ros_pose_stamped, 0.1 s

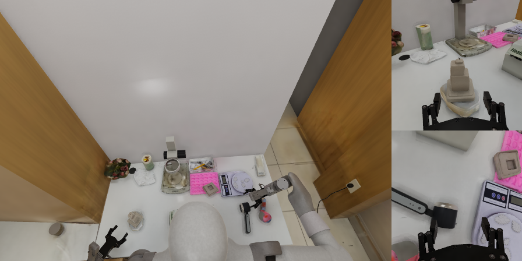R 325 -294 121, -3 59 -81, 91 34 22, 71. L 199 436 117, 83 -52 -19, -53 -85 0, 70. Camera -52 4 1271, 62 -1 -78, -5 -100 -3
right_pose: {position: {x: 0.3246, y: -0.2943, z: 0.1209}, orientation: {x: -0.514, y: -0.800, z: -0.252, w: 0.180}}
right_gripper: {position: 0.0706}
left_pose: {position: {x: 0.1986, y: 0.4365, z: 0.1170}, orientation: {x: 0.741, y: -0.216, z: 0.611, w: 0.175}}
left_gripper: {position: 0.0701}

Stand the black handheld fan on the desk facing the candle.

right_pose: {position: {x: 0.3096, y: -0.2936, z: 0.1181}, orientation: {x: -0.419, y: -0.867, z: -0.199, w: 0.180}}
left_gripper: {position: 0.0706}
